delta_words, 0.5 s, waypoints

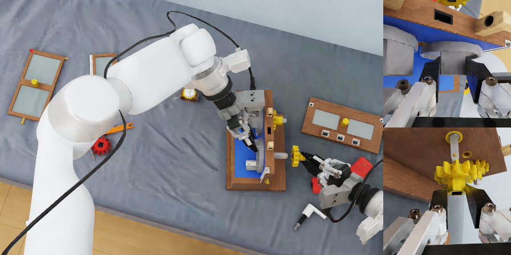R 262 1279 356, -68 37 63, 2 -86 51, 20. L 144 1256 381, 49 73 -47, -2 -53 -85, 26. Camera 1417, 0 95 32, 100 0 0

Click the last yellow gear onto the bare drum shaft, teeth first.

R left 8 down 1 tipleft 1 close 4 L right 0 close 26
